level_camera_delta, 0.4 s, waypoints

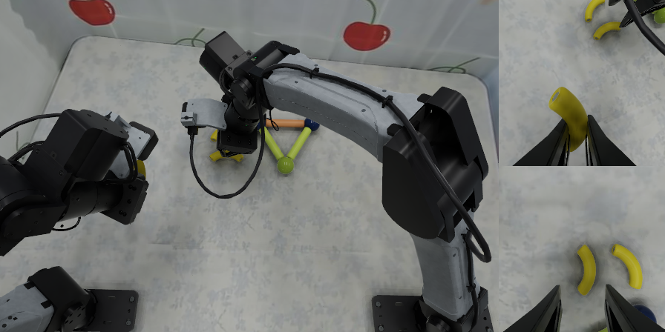R -50 618 319, -33 94 -1, 0 1 100, 41. L -185 529 200, 19 89 42, 90 1 -43, 17. Camera 696, -1 92 40, 100 1 0

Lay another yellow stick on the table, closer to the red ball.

R500506503500501500499 L502494504503499498483
